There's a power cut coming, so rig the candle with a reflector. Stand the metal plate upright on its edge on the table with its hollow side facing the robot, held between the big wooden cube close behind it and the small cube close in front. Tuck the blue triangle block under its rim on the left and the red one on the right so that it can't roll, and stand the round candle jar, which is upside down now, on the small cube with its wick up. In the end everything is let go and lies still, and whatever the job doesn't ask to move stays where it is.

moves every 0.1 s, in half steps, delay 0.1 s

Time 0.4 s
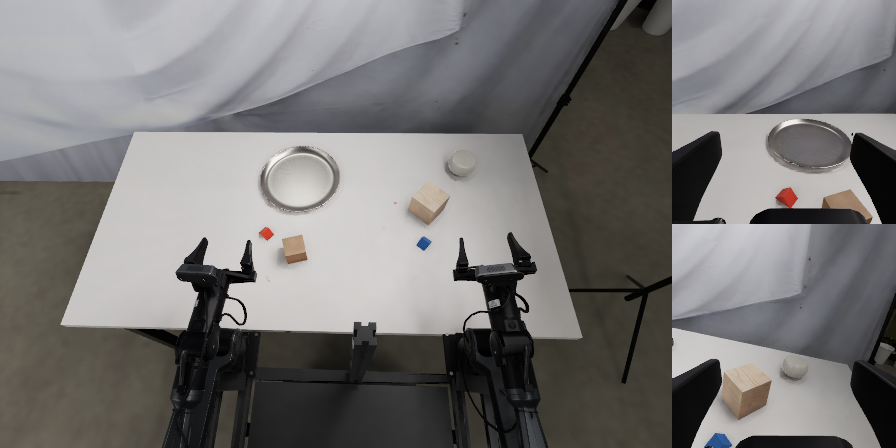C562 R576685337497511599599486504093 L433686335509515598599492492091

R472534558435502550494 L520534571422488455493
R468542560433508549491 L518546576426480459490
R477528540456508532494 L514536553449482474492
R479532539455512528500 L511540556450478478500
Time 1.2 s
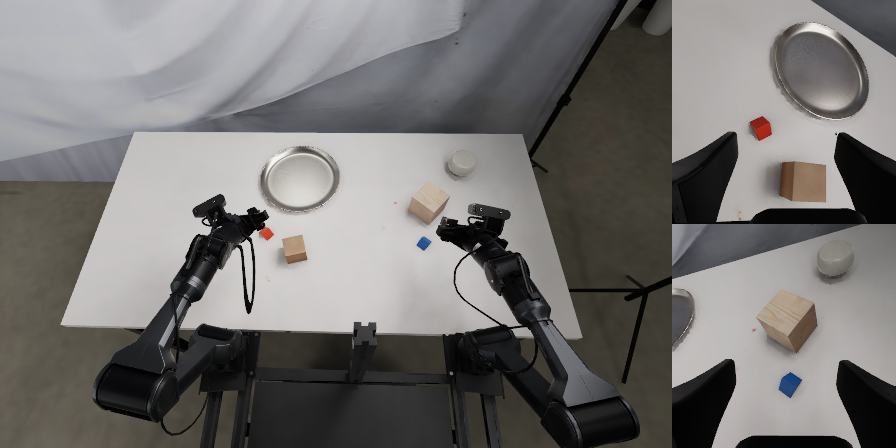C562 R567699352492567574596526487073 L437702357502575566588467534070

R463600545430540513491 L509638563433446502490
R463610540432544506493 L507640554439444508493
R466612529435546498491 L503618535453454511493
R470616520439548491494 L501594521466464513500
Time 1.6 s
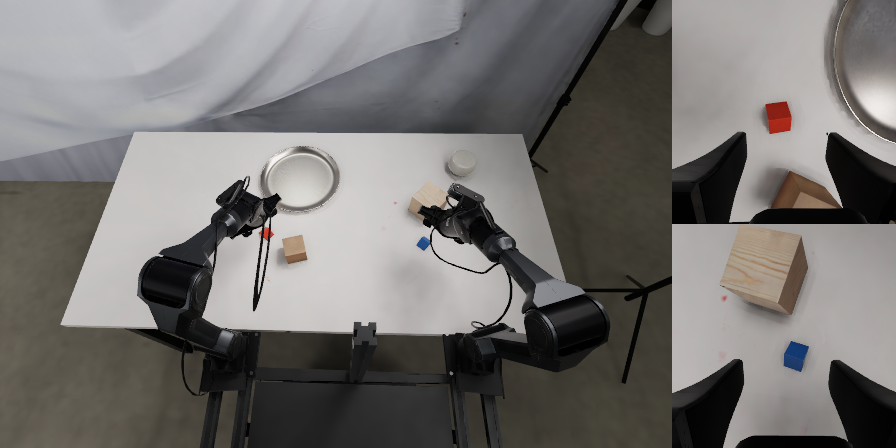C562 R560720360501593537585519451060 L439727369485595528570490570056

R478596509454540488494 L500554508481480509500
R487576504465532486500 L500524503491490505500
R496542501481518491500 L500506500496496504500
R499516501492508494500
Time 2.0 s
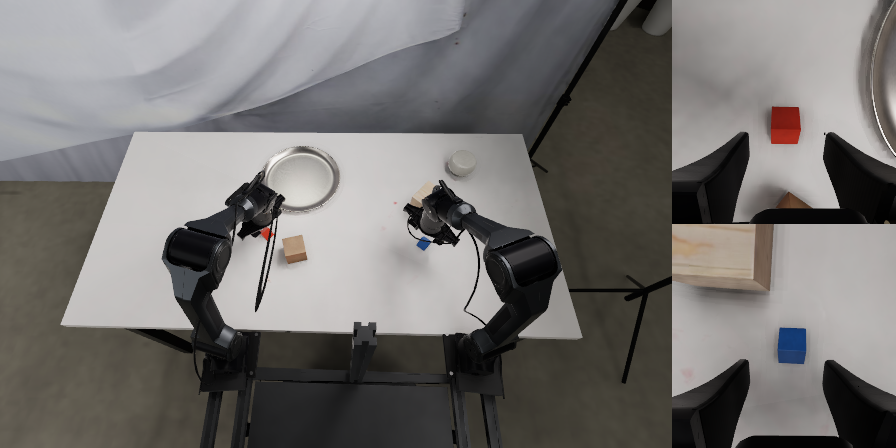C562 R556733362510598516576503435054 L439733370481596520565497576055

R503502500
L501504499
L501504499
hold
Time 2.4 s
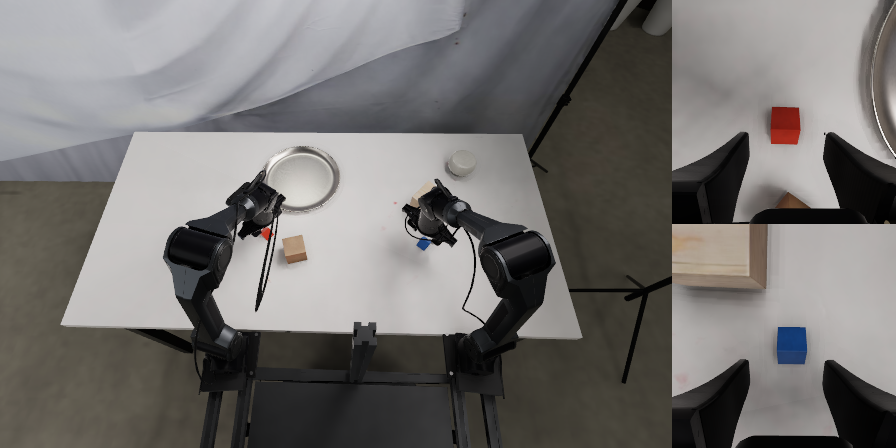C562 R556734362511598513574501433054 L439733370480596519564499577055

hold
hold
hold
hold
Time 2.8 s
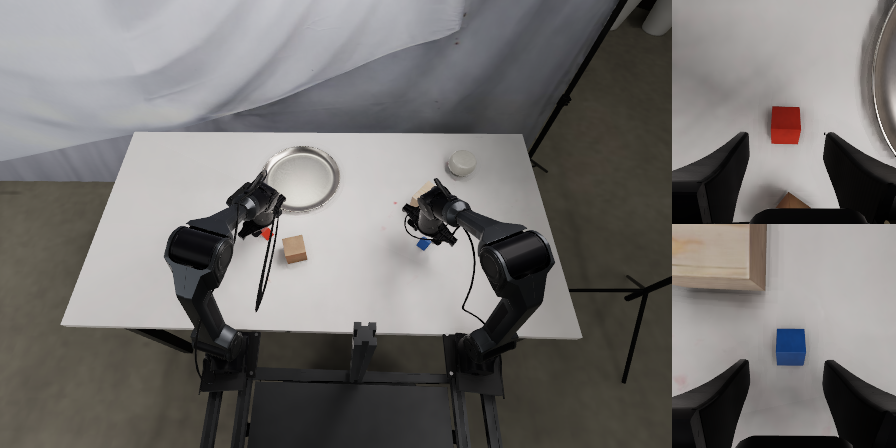C562 R556734362512598513574500433054 L439733370479596519564499577055

R504530502 L499528501
R510560502499498499500 L500556503500502500500
R511578503 L496574504
R510582505 L493580507
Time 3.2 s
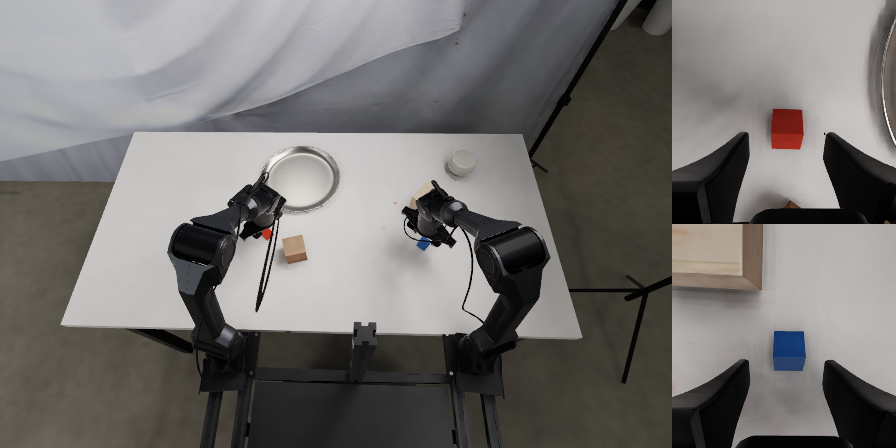C562 R557741362514598512575497434054 L439740370478596518565501576055

R508554503 L491554505
R507526502 L496526504
R506508500 L496508501
R506504500 L496504498
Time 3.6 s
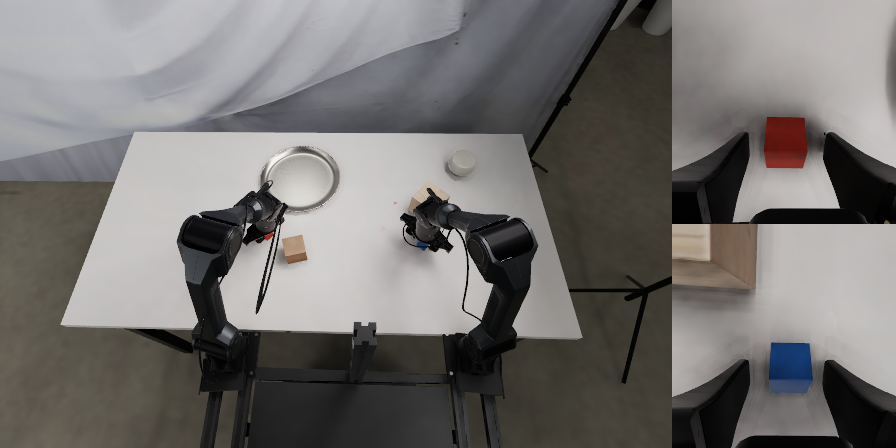C562 R557747362514598512576497435054 L439746371478596518566501576055

R506504497500502503460 L496504498
R506504497500502503460 L496504498
R504504499500500503473 L497504497
R500504497500500503484
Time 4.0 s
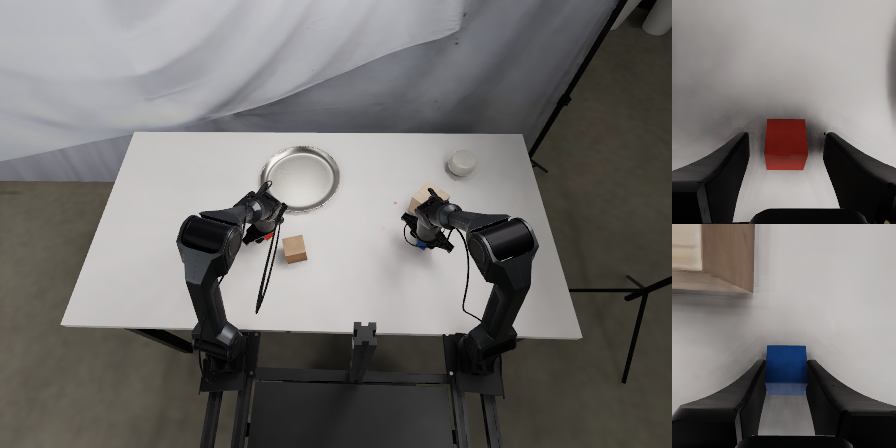C562 R558747363513598512575498434028 L438746371479596518565500576055

R500502497501500501484
R500502497500500500484
R499474499
R499448501499498499490
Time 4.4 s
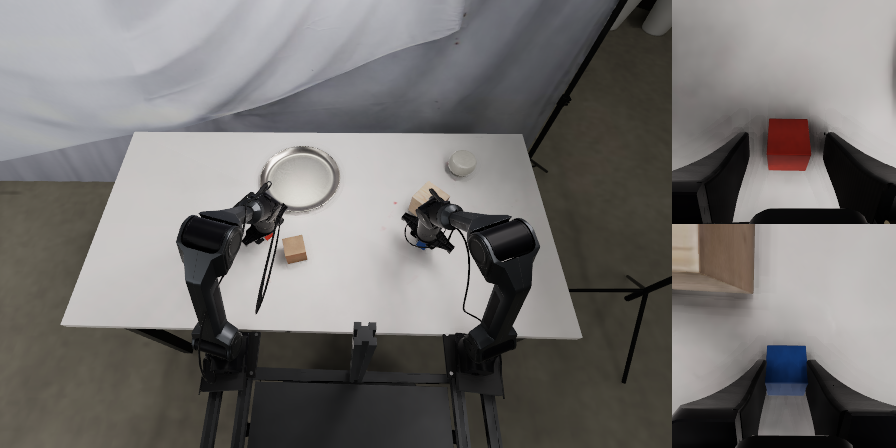C562 R558747363513598513575499434028 L438747371479596518565500576055

R473428512497474500490
R448420526494450500490
R422442534494428500490
R408464533494418500490
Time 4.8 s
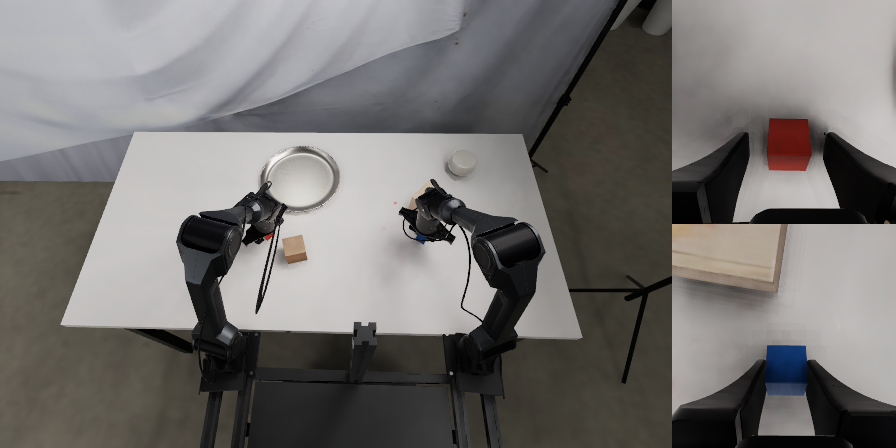C562 R553737366510599513587498451028 L438747371479596518565500576055

R401486529493414498490
R400496525493414498490
R399498520494412500490
R398496516496412498490
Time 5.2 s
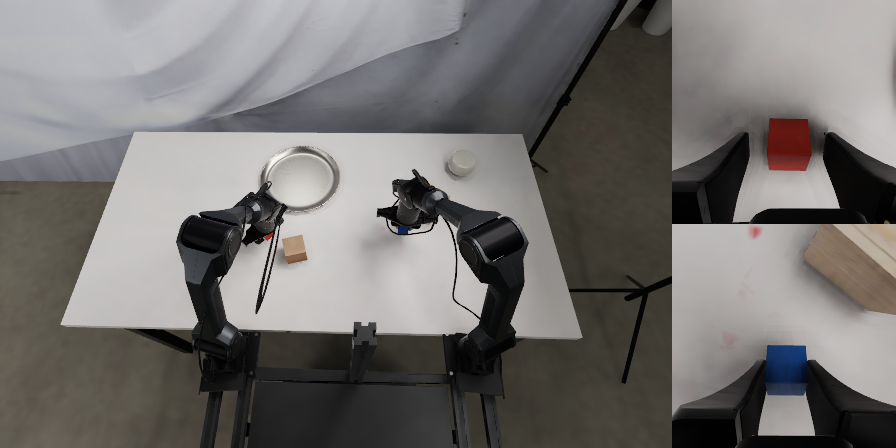C562 R539737370504599513600497491028 L438747371479596518565500576055

R396496512497412500490
R395496508499412501490
R394498503499412501490
R392498499500412503490
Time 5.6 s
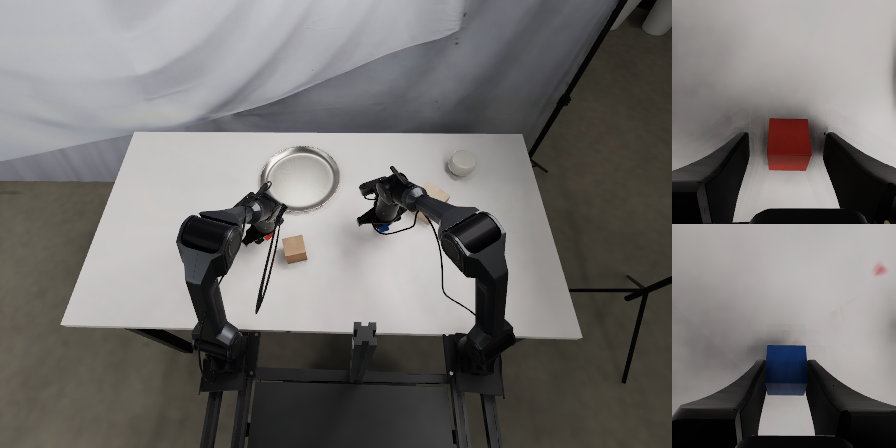C562 R524739373498599511592498540028 L438747371479596518565500576055

R393498490500412503490
R393498488501412504490
R393498482503412506490
R393498479503412506490
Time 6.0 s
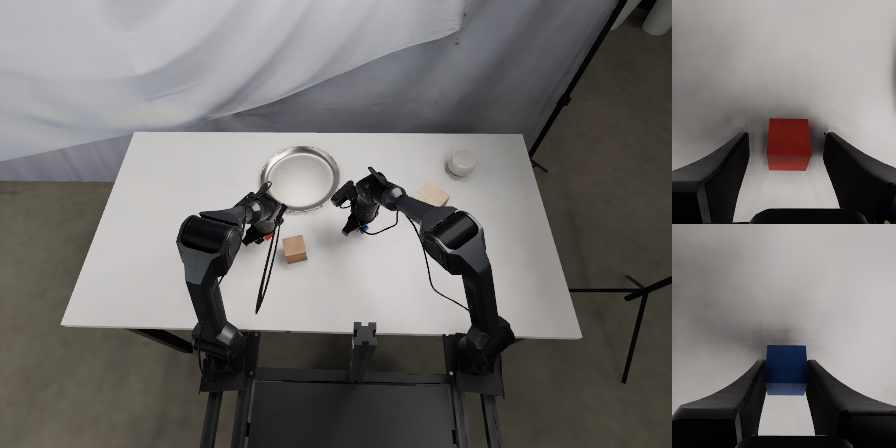C562 R506741372490599507557500582028 L438747371479596518565500576055

R399498474504416507490
R402496471504418507490
R420496473504434507490
R436492475503448506490
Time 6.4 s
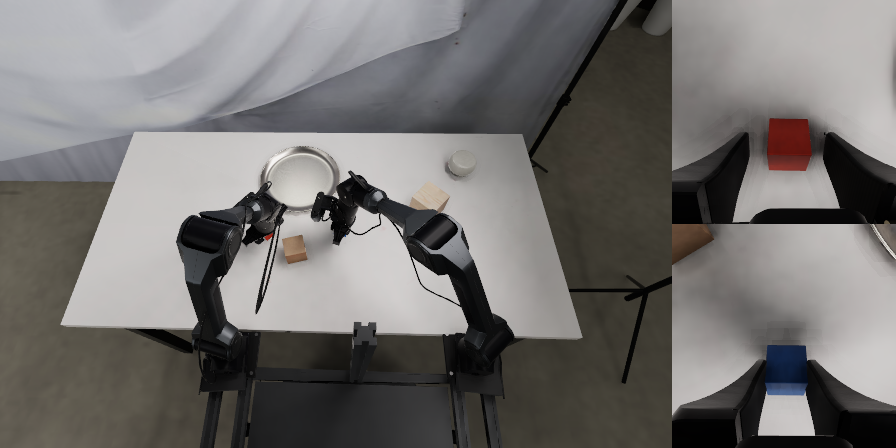C562 R492743369484599503516499599028 L438747371479596518565500576055

R460490483503468503490
R476488489501484501490
R486486494501494501490
R487486495
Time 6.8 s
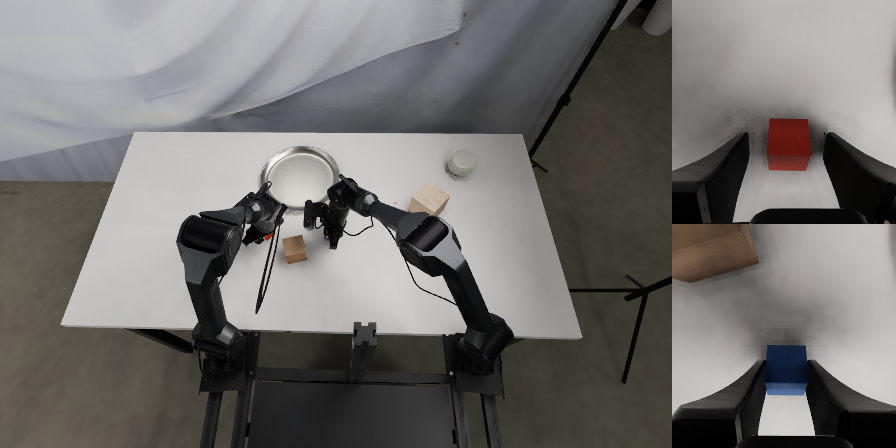C562 R488744367483599502504499600028 L438747371479596518565500576055

R487486495
R489486497
R492488497
R493490496
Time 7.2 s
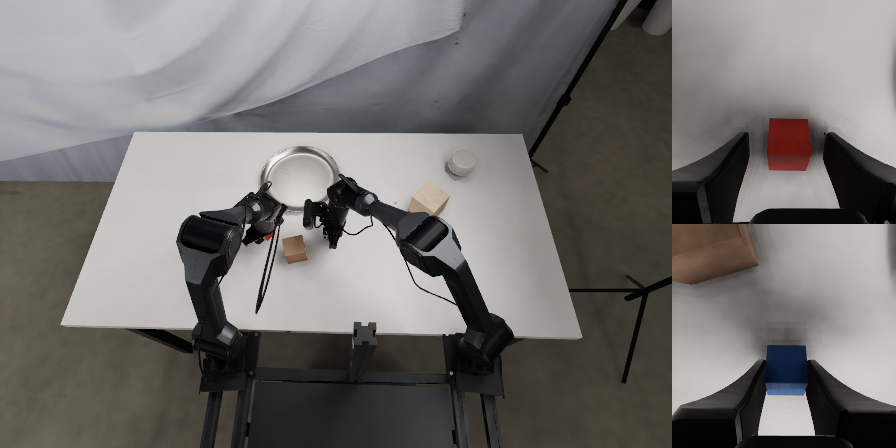C562 R488743367483598502503499600028 L438747371479596518565500576055

R494494497
R497494500
R499496501
hold
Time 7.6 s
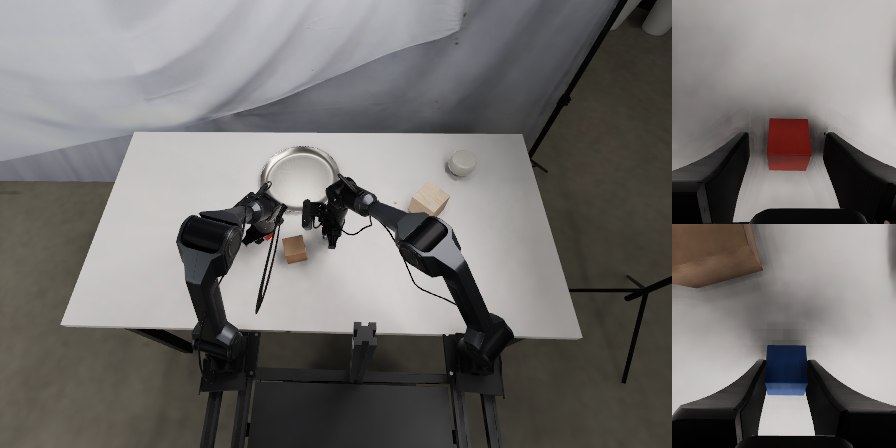C562 R487743366483598502503499600028 L438747371479596518565500576055

hold
R500508500
R499520499
R499528499
R500536497
R500534497
R502528496
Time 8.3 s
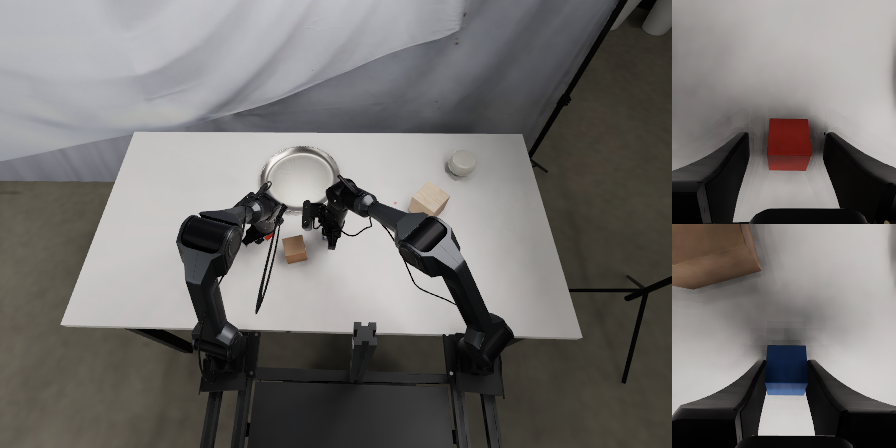C562 R487745367482598502503499600028 L438747371479596518565500576055

R502520496
R502516496
R501514499499498499522 L500500500501500499460
R501516499499498499522 L500500500501500499460
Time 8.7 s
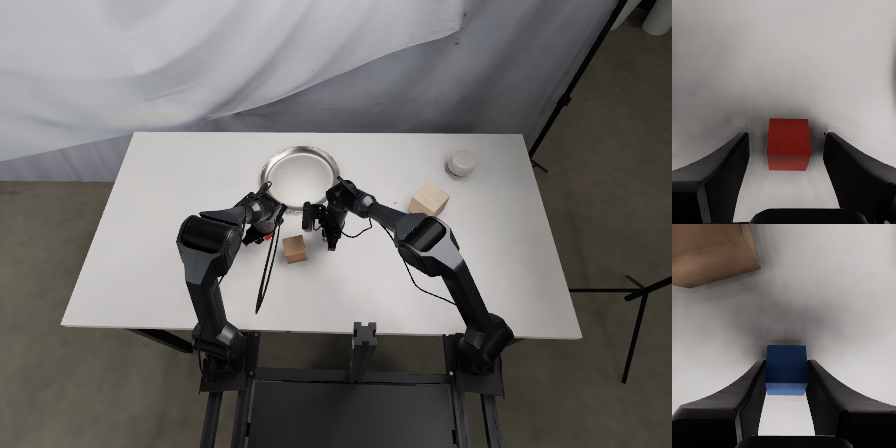C562 R487746366482598502503499600031 L438747371479596518565500576047

R501512499499500499515 L500498500500500500473
R501508499 L500500500499500499485
L500500500499500499485
L500500500500500500485
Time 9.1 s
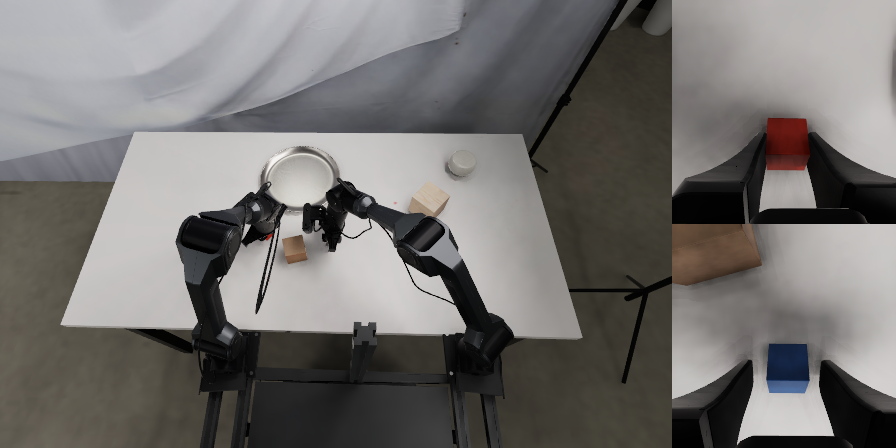C562 R487747366483599501502499600049 L438747371479596519565499576028

hold
R508474503
R517446506499502501500
R551428526498510504507 L504470502500502500490
R582420547500518508507 L504440504500504500490
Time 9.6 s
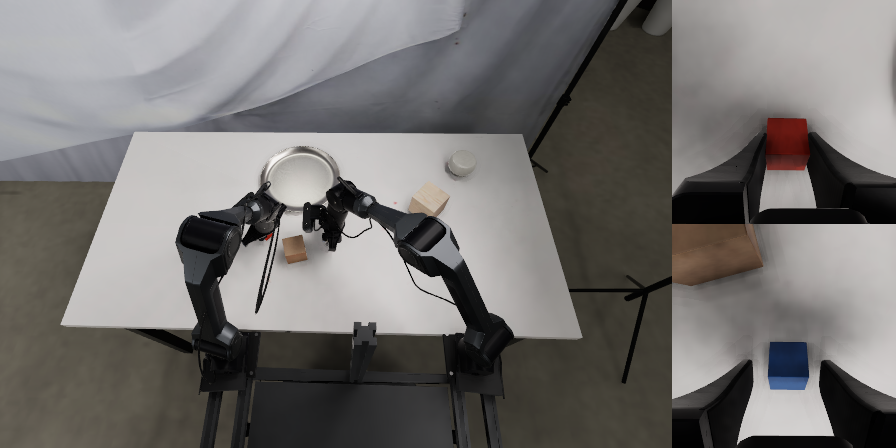C562 R488743366482598501503499600053 L438746371479596519565499576028

R619434569500528511511 L535428514494530500490
R643452577498534513508 L564430522490556501490
R653462573499536514512 L591458525487578501490
R653462568504538516509 L605482525487588501490
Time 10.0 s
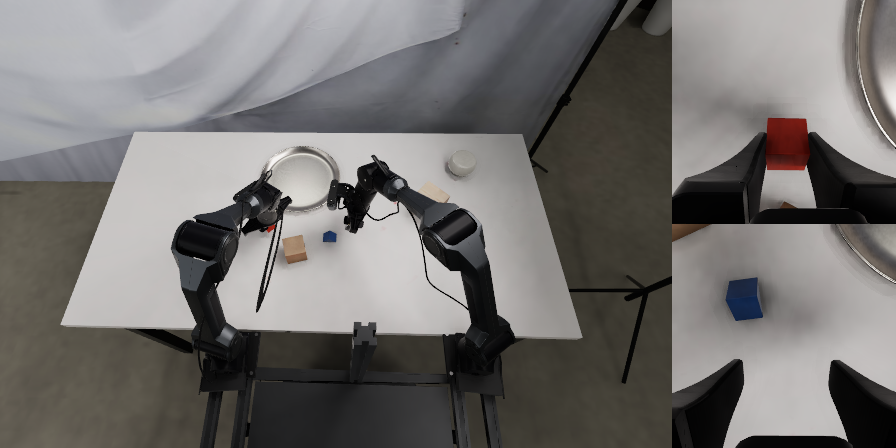C562 R506735376477597503519501598065 L444737374483597520578501563028

R655462558507538516512 L610500521487590501490
R657462548509540516508 L611512514486592502490
R660464537511540515512 L613514507487592501490
R662464527512542513509 L614512506490592501490
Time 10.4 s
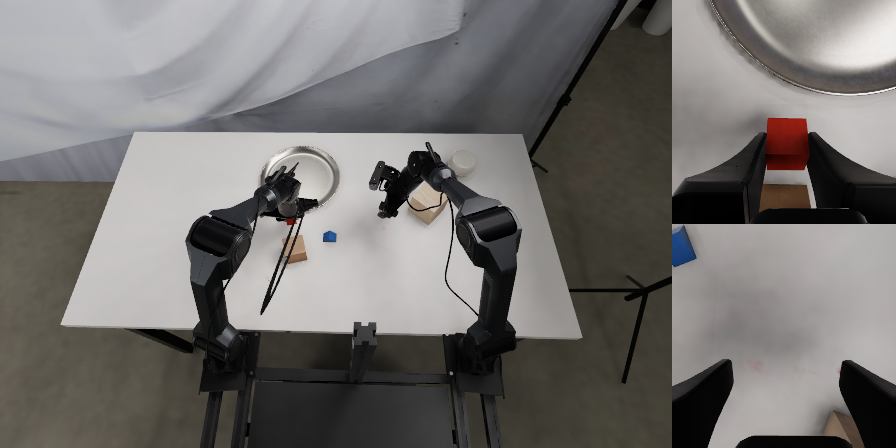C562 R535729385470594513544502590083 L463736378495598519599503510028

R661466514511542512512 L615510500493592498490
R657470504512542510509 L616510496494592497490
R627474499510534507508 L618510489496592496490
R599480495510526505500 L619510485497592497490
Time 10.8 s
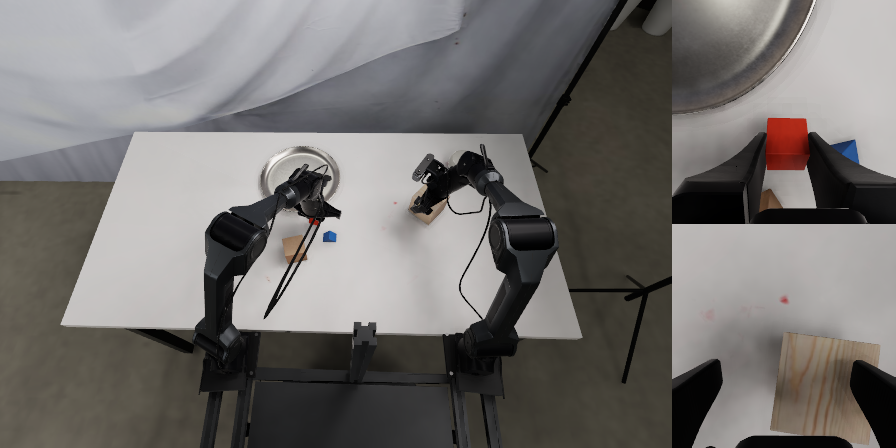C562 R561725386469592525564501577098 L482738378506599515591501459028

R555484498507514502500 L618510477499592496490
R524490499504506502500 L617510473500592494490
R508492500 L616510469503592492490
R504492502 L614508465505592490490
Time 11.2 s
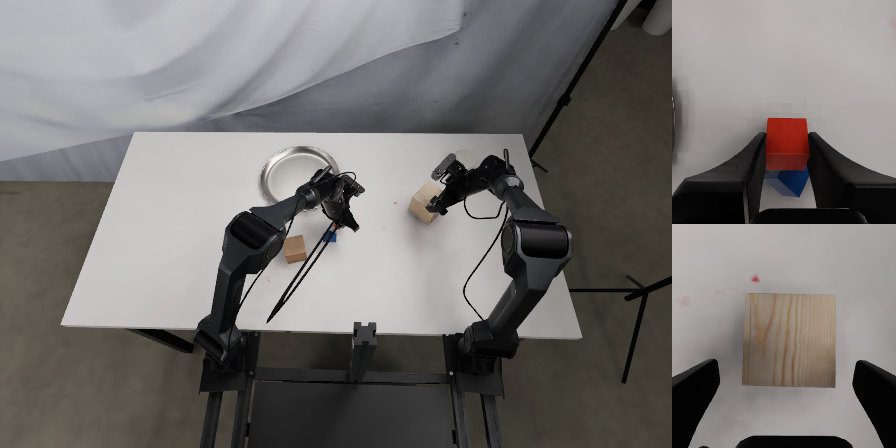C562 R567724386469591528568500573099 L500739374516598509559498419028

R504492502 L610508460507590490490
R506492500 L606506456507588490490
R504492502 L586506461506572492490
R503494500 L569504466504556493490
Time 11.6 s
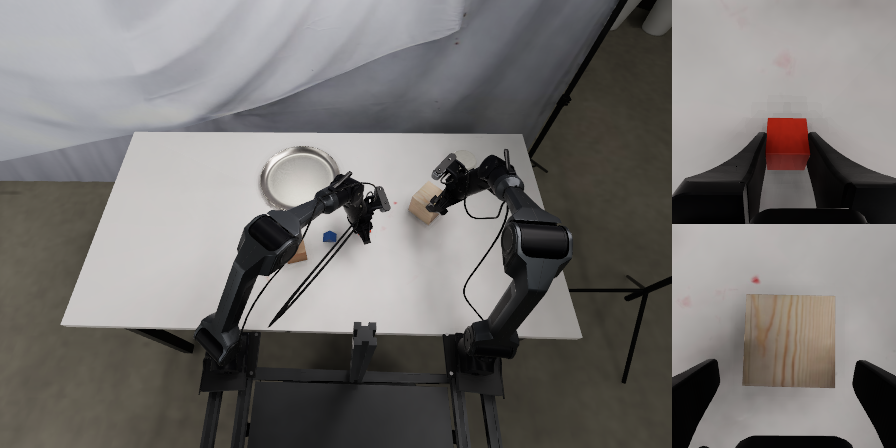C562 R567724386469591529568500573099 L515740369524597504519499402028

L540504479502532496490
L520502487499516499490
L510502493499506499490
L506502495
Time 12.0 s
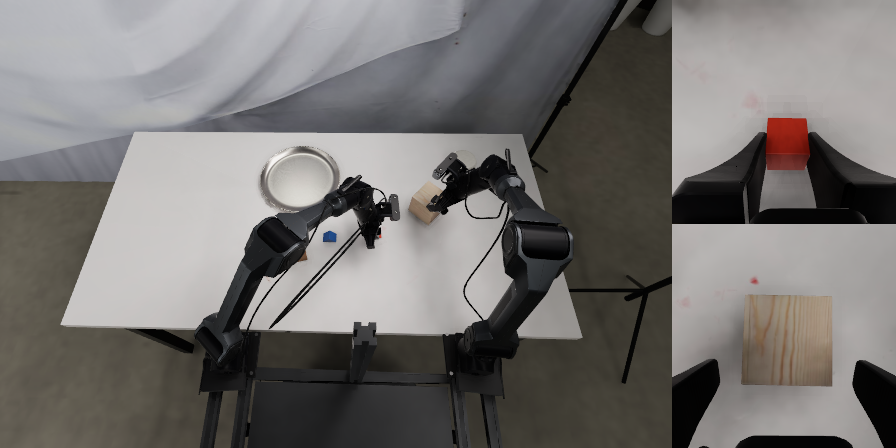C562 R567723386469591529569500573099 L521741367527596501501501400028

L504502496
L504502496
L504502496
L503502497
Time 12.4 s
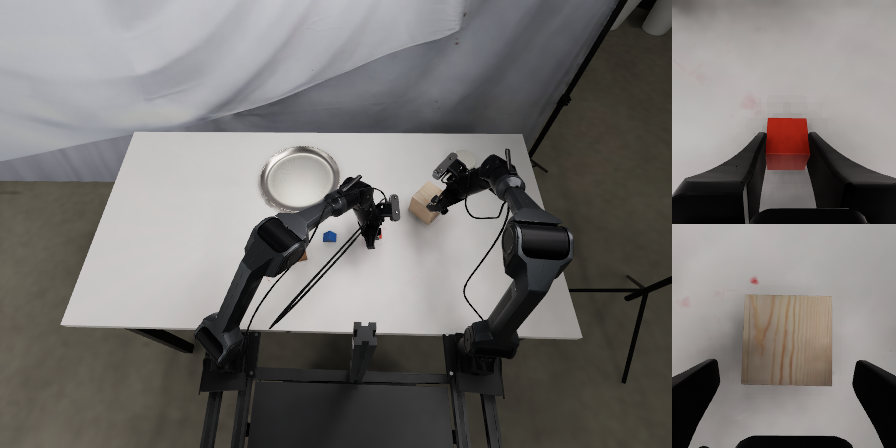C562 R567723386469591529569500573099 L521741366528596500500500400028

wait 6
R494522508 L500512500
R485544516 L500522500
R478568523 L500530500
R474582527 L499534501
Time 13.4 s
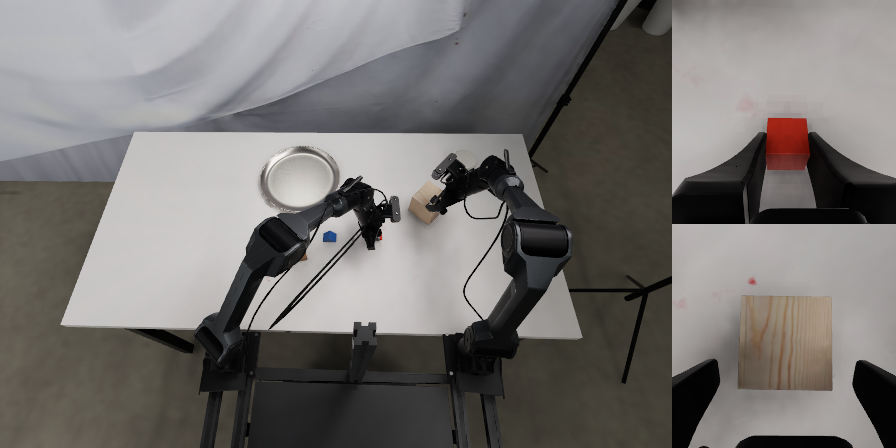C562 R567726388469590530569500572099 L522743366527596499499499400028

R472580523 L499528501
R474574519 L497518500
R483550511 L497510500
R490530504 L499506501
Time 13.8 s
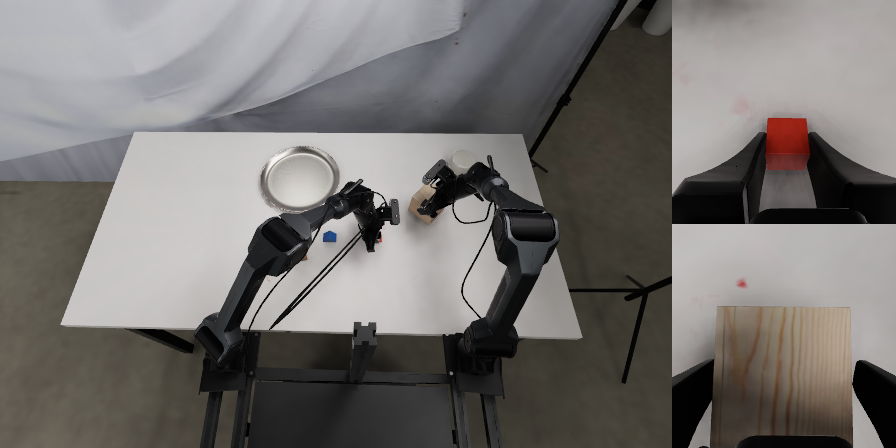C562 R563738391469590529569500572099 L522746366527596499499499400028

R494516500 L499504501
R496512498 L499504501
R496512498500500497464 L497504500500498500522
R496512498500500497464 L499502501500500500522
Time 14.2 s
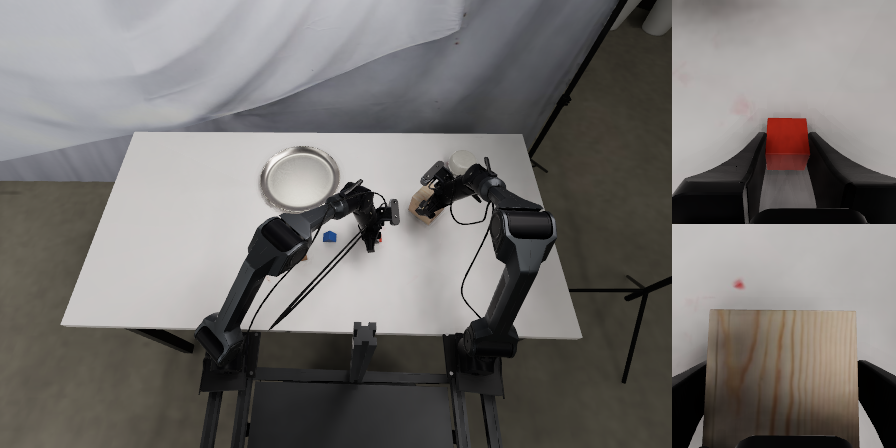C562 R562738392469590530569500572092 L522746366527596499499499400031

R496510498499500499478 L500500500500500500515
R499510499499500499484
R499508499499500499484
R499508499499500499484
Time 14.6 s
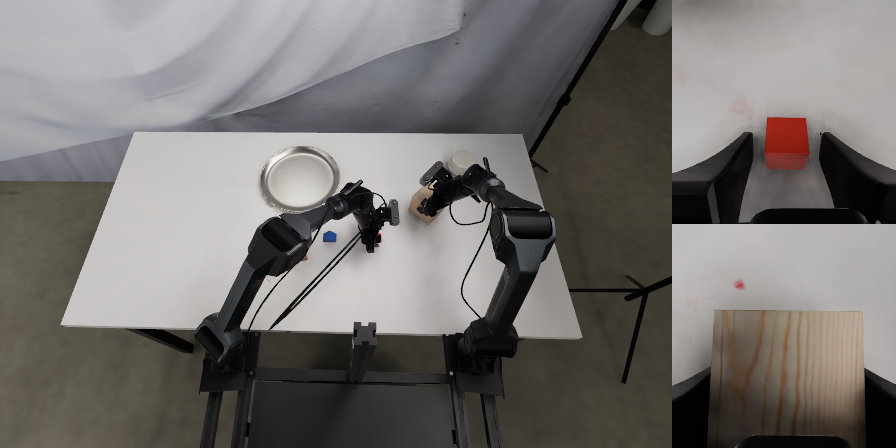C562 R562739392469590530569499572080 L521747366527596499499499400049

R499508499
R499508499 L489474500500496500500
R499508499 L480448499500494503500
R494478500500498500490 L454438491500470508505
R490448501500496500490 L430440486499448517505
R442434499500478500490 L412460481501428521507
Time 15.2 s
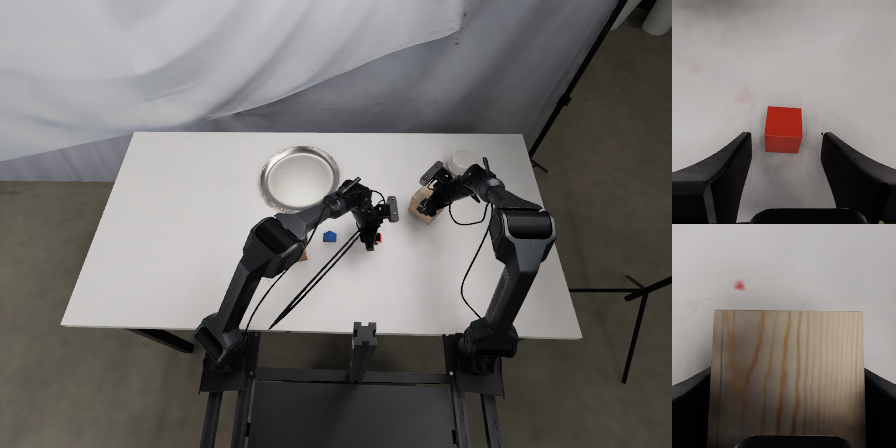C562 R562739392470590530569500572080 L518740365526597502508500400052

R397420501501462499490 L403478481503420524505
R357434496506448500490 L403484478508416520507
R340456490506444500490 L409484481515416516505
R338478476504442502490 L413480483519416509506
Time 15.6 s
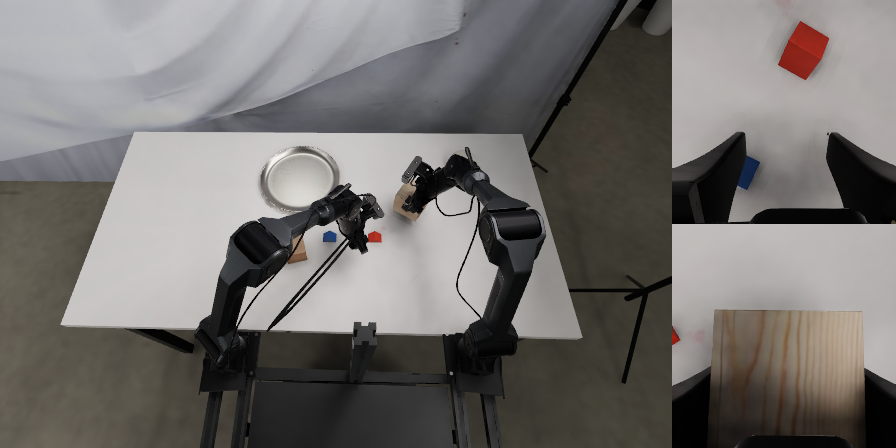C562 R545732390465591522553500585080 L503737361509599511550505413060

R340490469503440500490 L414476484524418505505
R347490459504442502490 L416476483527420500507
R352488452503444503490 L419476483530422497505
R384484458503454503490 L420476482532426490507
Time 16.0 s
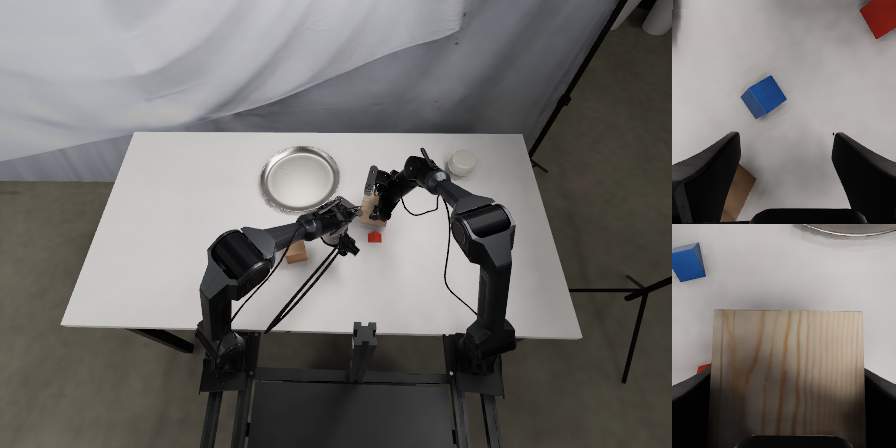C562 R515735383460591508518500598080 L487734355495596526586518451069

R409480464504464504490 L423478482534428487505
R448474483504480504490 L426480479535432481507
R479470501503492506490 L430482478535434479505
R493468510503498506490 L434484476531440474506
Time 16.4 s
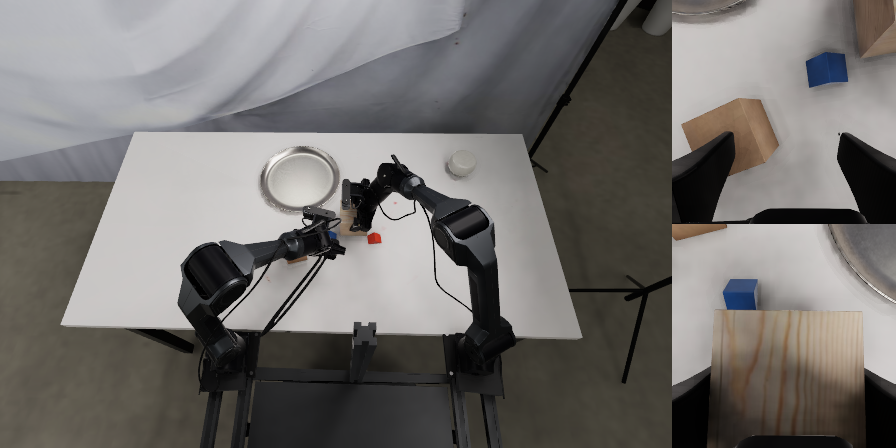C562 R504737377460591501503500600080 L475731351489592538598518487077

R497466511503498506490 L439486475529444473500
R497466511503500506490 L453488481524456475500
R497468511 L465490486521466478500
R498472510 L482492495513482488500
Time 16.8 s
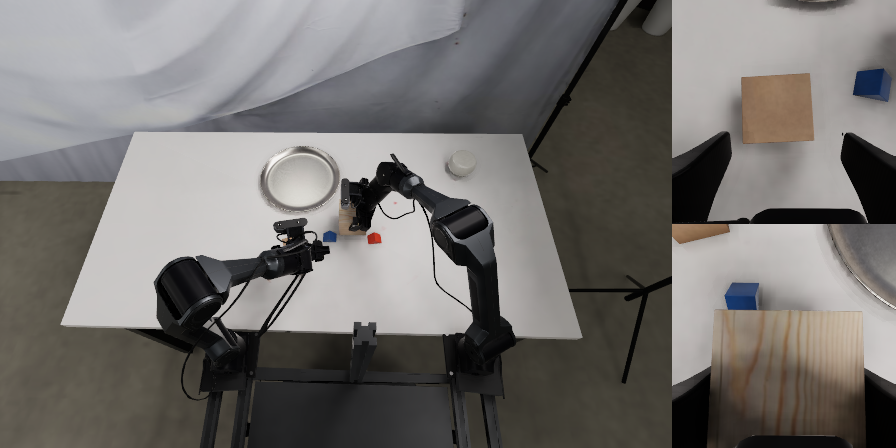C562 R504736378459591500502500600080 L465730346487587548598502522081

R501478507 L493492501509492495500
R501484504 L498492504
R500492503 L498494504
L497494503
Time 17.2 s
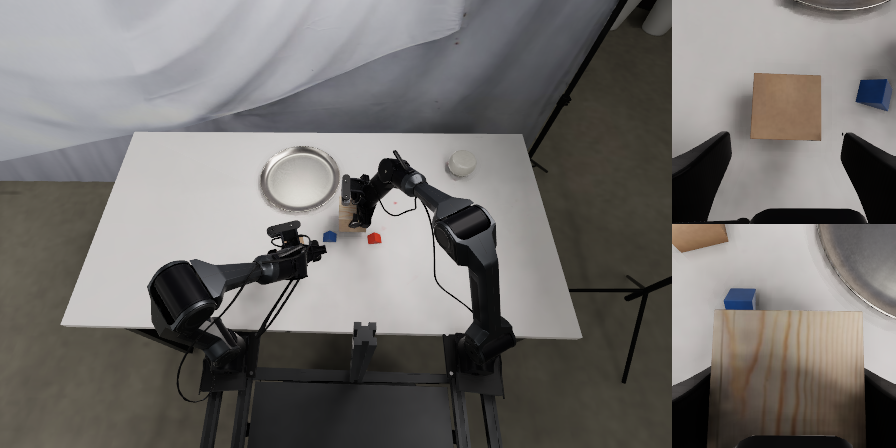C562 R504733378457590501502499600080 L465730346488586550597499525081

L497494503
L497496503
hold
hold
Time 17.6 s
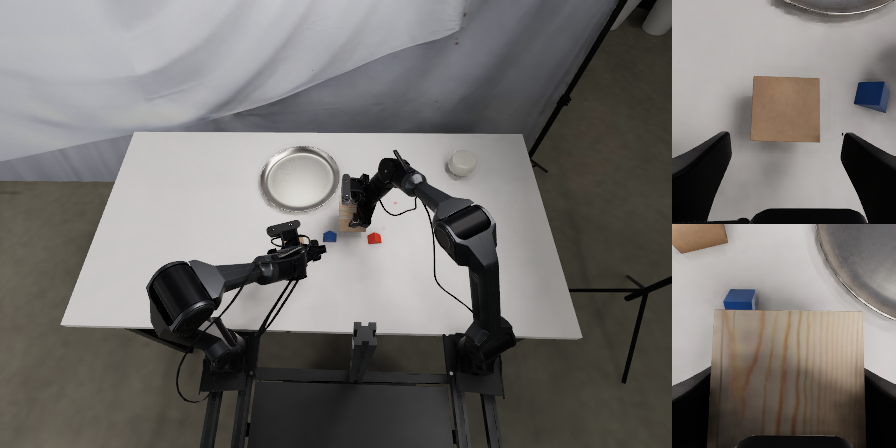C562 R504733379457590502502499600080 L465729346488585551597498525081

hold
hold
R500512500 L495526518
R503524500 L492552538
R504534502 L493572542
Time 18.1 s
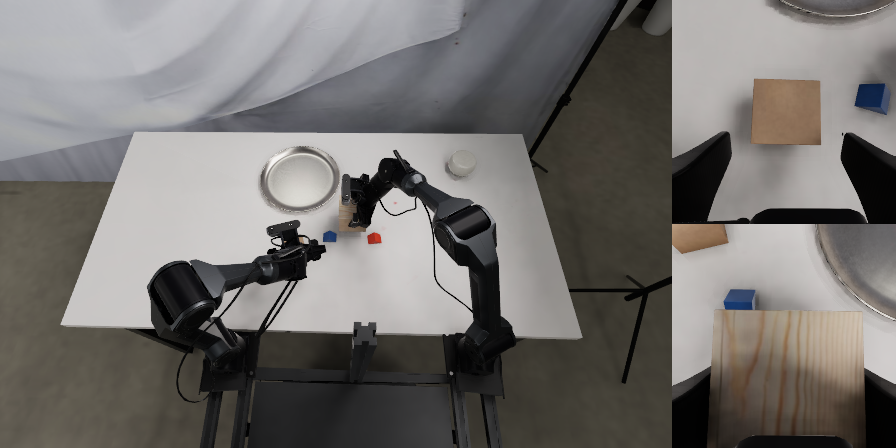C562 R504733379457590502502499600080 L464732349488585552597499525081

R507542499 L493582537496502498500
R507538499 L495558521
R507528499 L495532510
R504520499 L497514503
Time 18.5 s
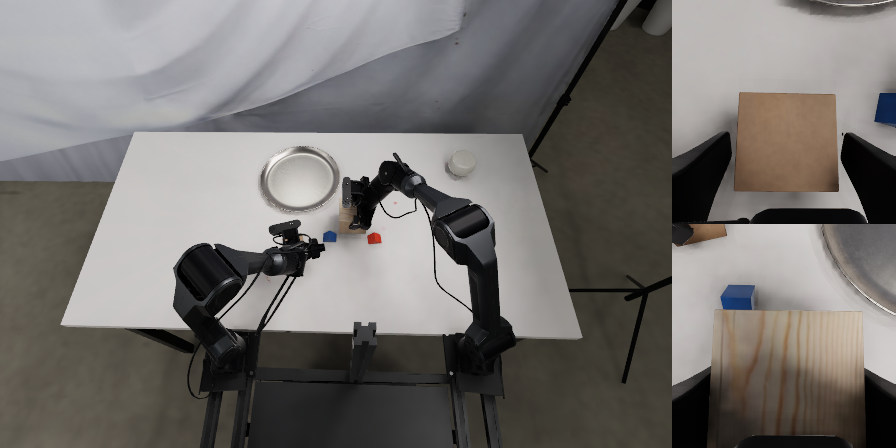C562 R504736378457590501501499600080 L463741353489585551597498523081

R504516499 L497510500
R504516499499502499521 L497510500496498501460
R504516499499502499521 L496510498496498501460
R504514499499502499514 L497506500497498500474
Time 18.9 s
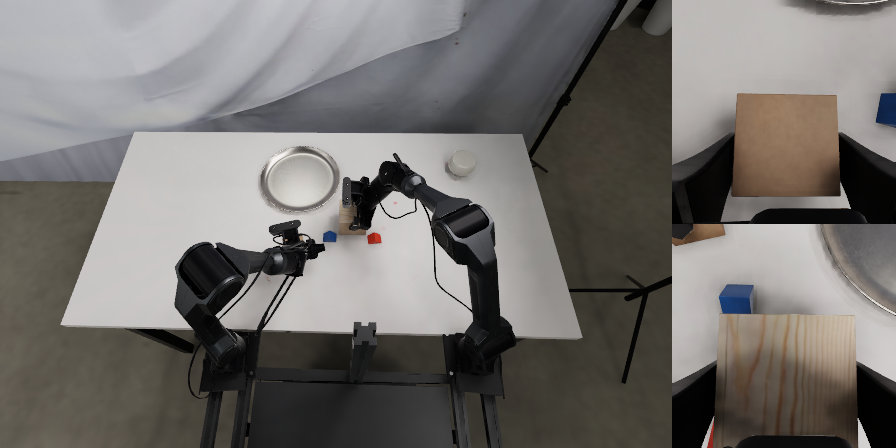C562 R504737379456590502502499600092 L463741353489585551597498523063

R504516496 L500504500497498500483
R506514495 L500504500499498499483
R504510496 L500504500499498499483
R503508497 L500504500
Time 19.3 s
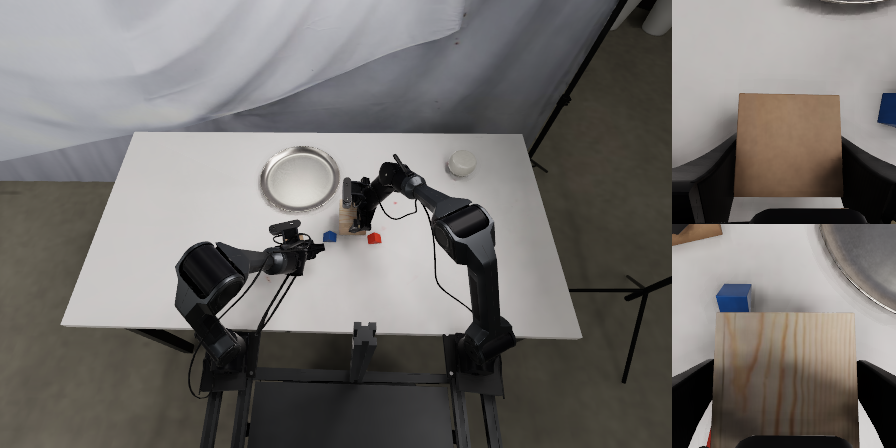C562 R504737379456590502502499600099 L463741353489585551597499523059

R514478498 L500504500
R526450498 L500504500
R532424505494512505500 L500480503500500500490
R531408510485524511500 L497458506501498501490
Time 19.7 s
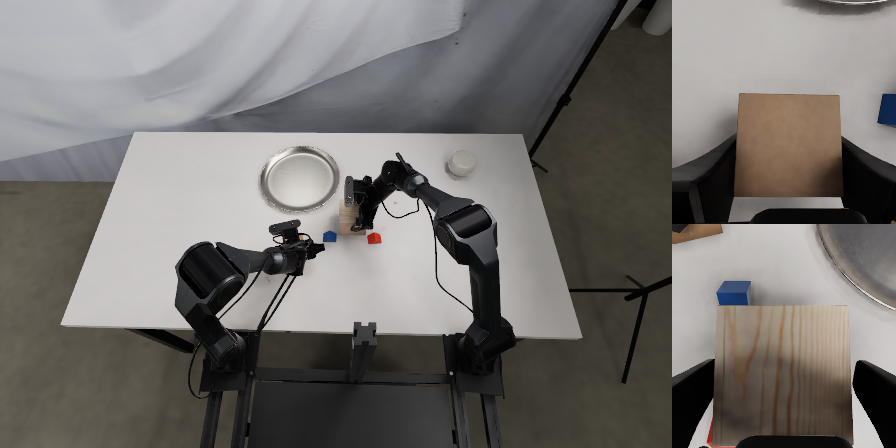C562 R507733379456590502504500600099 L463741354489586550597499523059

R505434526475546520493 L486426502501502499490
R479462539466562529493 L473396503
R462488547459572532492 L453386500506508495490
R456506549453574535495 L439392494504512493490
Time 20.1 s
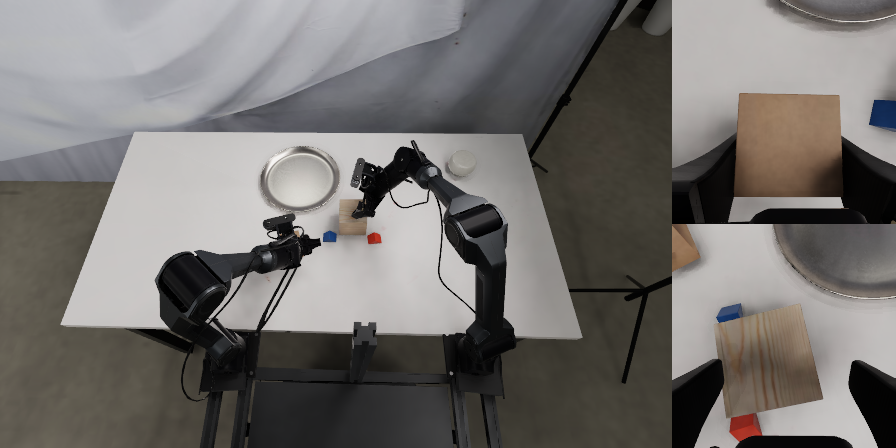C562 R507726384448585503528514595092 L460732353491586549597497524059

R460510554452574534493 L428400488512518492490
R464508561453574535495 L426410479514520492490
R468506565453572535493 L429414473521522497490
R472504567452572536495 L436414472527524497490
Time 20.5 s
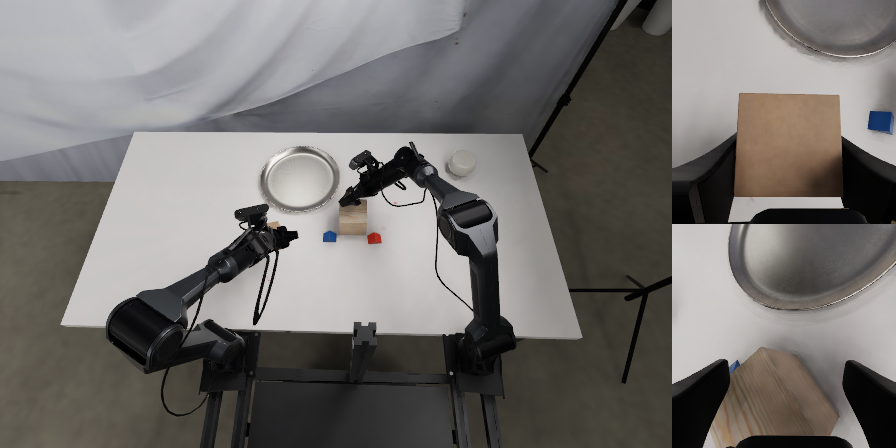C562 R501730391436576505558545568083 L448717351498584554598491517059

R478506567449570536493 L443412471537524501490
R482506569449568536495 L447412473544524506490
R486506567449566536493 L456416473546522512490
R491506566451564535495 L461418476548520516490
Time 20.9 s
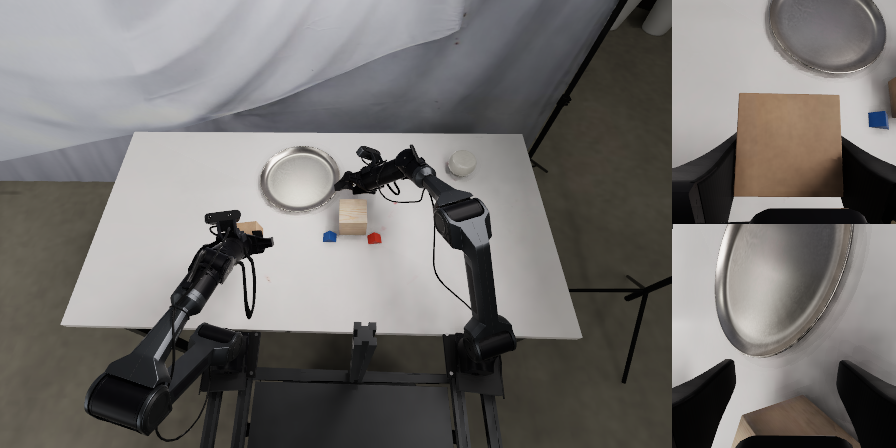C562 R498734401426566512567570525074 L437705346505574567599490505059

R494502555459552530495 L472430479542516516490
R496498545469540526500 L481440485536512515490
R496490528482522516500 L492458494525508509490
R495486515493510510500 L499470499518504505490
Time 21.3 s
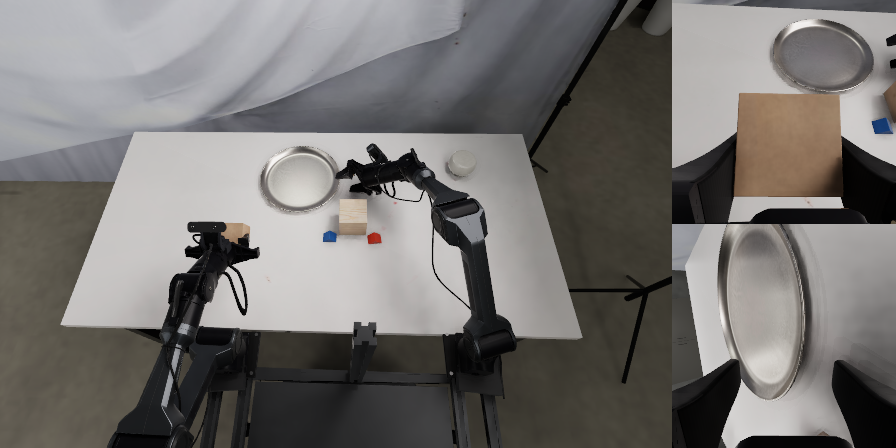C562 R498737409422559520558581488068 L431697342505562578600497496059

R494484508 L503474503513502502490
R494484505 L501478504511500500490
R494484505 L501478504511502500490
R494484505 L501478504511502500490
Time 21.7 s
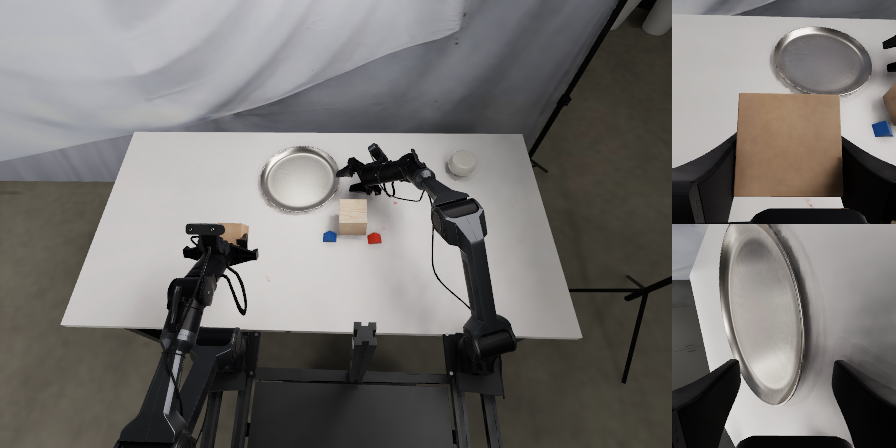C562 R498737411421558521556581485068 L431696341505559580600498495059

R496486504 L503482503508502500490
R496492501 L501488501
R499496499 L500494503
R499496499 L499496501
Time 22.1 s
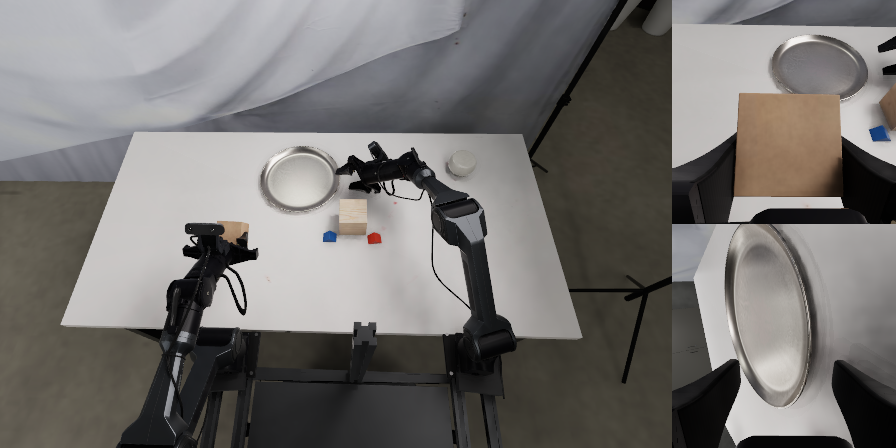C562 R497736411421557522555582485068 L431694342505556582600498495059

hold
hold
hold
hold
R481516504
